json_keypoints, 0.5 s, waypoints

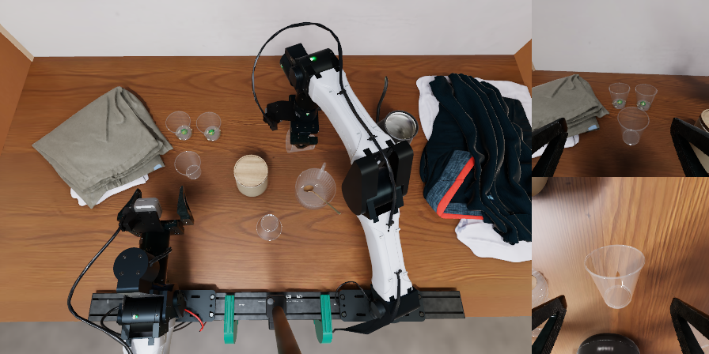R 440 -66 89, 0 0 -100, 100 -1 0, 95. L 240 261 172, 99 5 -11, 6 -100 1, 95. Camera 60 32 786, 33 -1 -94, 0 -100 0
{"right": {"points": [440.6, -66.0, 209.4, 382.9, -65.0, 89.6, 497.7, -66.5, 89.3]}, "left": {"points": [120.5, 254.4, 184.2, 242.9, 203.6, 172.2, 236.4, 318.5, 171.0]}}

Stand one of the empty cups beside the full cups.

{"right": {"points": [439.0, -64.3, 153.4, 378.5, -67.6, 34.8, 493.6, -61.7, 32.0]}, "left": {"points": [120.5, 254.4, 184.3, 242.9, 203.6, 172.4, 236.4, 318.5, 171.2]}}
